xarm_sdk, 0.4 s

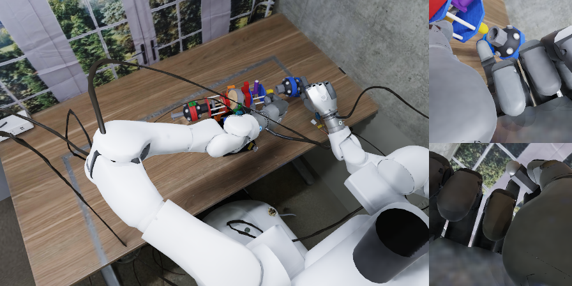R 452 -395 197, 86 -35 -37, -33 16 -93, 14, tips -54 -142 233, -54 -165 234, -24 -130 145, -1 -129 144, 15 -131 138. L 435 -183 249, 90 -28 -35, -29 -96 3, 32, tips -56 148 222, -56 189 221, -26 152 124, -7 162 127, 13 158 114. Camera -15 290 1093, 42 -27 -87, -54 -84 0
right.set_servo_cartesian([452.0, -395.2, 196.5, -111.6, 1.2, -112.4])
right.set_gripper_position(124)
right.move_thumb(-54.1, -142.2, 232.5)
right.move_index(-53.6, -165.1, 233.7)
right.move_middle(-24.3, -130.2, 144.8)
right.move_ring(-1.3, -129.1, 144.2)
right.move_little(15.1, -131.5, 138.4)
left.set_servo_cartesian([434.9, -182.7, 248.9, 175.8, -69.7, -12.7])
left.set_gripper_position(290)
left.move_thumb(-56.1, 148.0, 221.7)
left.move_index(-56.5, 188.8, 221.4)
left.move_middle(-25.7, 152.1, 124.4)
left.move_ring(-7.4, 162.0, 127.1)
left.move_little(13.5, 157.7, 113.7)

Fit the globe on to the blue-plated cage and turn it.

right.set_servo_cartesian([454.6, -386.9, 196.8, -111.7, 0.7, -112.9])
right.set_gripper_position(0)
right.move_index(-53.5, -164.8, 233.6)
right.move_ring(-1.3, -129.1, 144.4)
left.set_servo_cartesian([434.7, -182.7, 249.1, 175.9, -69.7, -12.9])
left.set_gripper_position(307)
left.move_thumb(-56.0, 148.2, 221.6)
left.move_index(-56.2, 188.1, 221.3)
